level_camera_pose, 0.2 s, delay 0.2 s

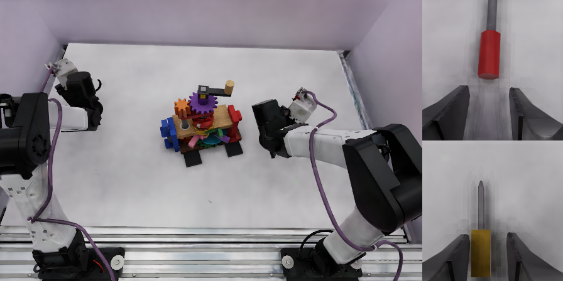R 260 672 389, 55 54 64, 76 0 -65, 26. L -434 669 509, -65 33 68, 72 0 69, 29. Camera 704, 3 89 46, 100 -3 0
R565668347555554564576500435026 L392667377435533568572500569029

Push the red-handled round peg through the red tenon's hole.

R564671348552556564578499437027
